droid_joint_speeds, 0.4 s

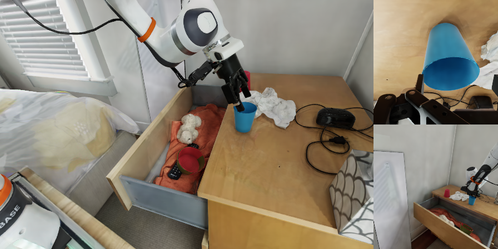R joints 19 35 -40 -115 -11 154 81, 598 -279 95, 5 -47 -88, 100 8 2, 88. Camera 59 -421 423, 65 47 -59, 53 -85 -9

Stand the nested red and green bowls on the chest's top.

[0.09, -0.40, 0.04, -0.39, -0.17, 0.13, -0.30, 0.45]
